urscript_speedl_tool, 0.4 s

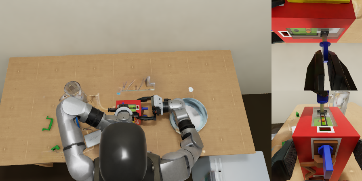R 18 930 305, -99 12 -3, -3 4 100, 72. L -43 876 300, -5 77 64, -100 -2 -6, 6. Camera 1046, 1 92 39, 100 -1 0

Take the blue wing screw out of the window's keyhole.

speedl(in_tool([0.000, 0.000, 0.000, 0.00, 0.00, 0.00]), a=5) # right
rq_move(156) # right
speedl(in_tool([-0.013, 0.004, -0.011, -0.01, 0.00, -0.01]), a=5) # left
rq_move(255) # left
